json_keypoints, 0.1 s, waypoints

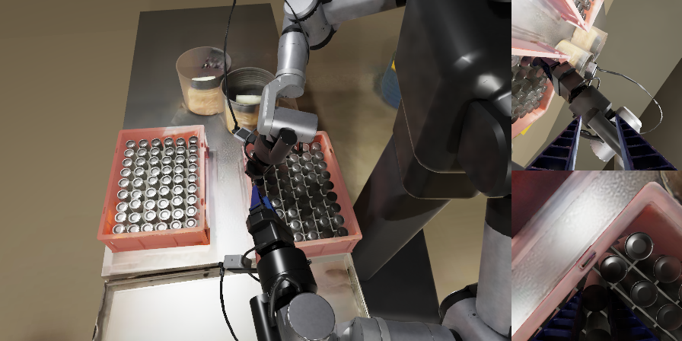R 343 -56 85, 28 -19 -94, -56 -83 0, 30. L 320 135 286, 36 -91 -21, 50 -1 87, 44. Camera 296 468 860, 6 -57 -82, -99 -10 0
{"right": {"points": [308.6, -32.3, 197.9, 356.6, -35.0, 85.2, 328.9, -76.3, 85.4]}, "left": {"points": [277.4, 243.9, 311.8, 336.5, 134.6, 314.0, 304.5, 135.1, 258.3]}}

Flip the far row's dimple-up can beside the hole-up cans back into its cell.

{"right": {"points": [306.8, -31.5, 216.7, 347.4, -47.0, 104.4, 336.3, -63.7, 104.5]}, "left": {"points": [277.2, 243.6, 312.0, 336.7, 134.4, 314.5, 304.2, 134.8, 258.0]}}
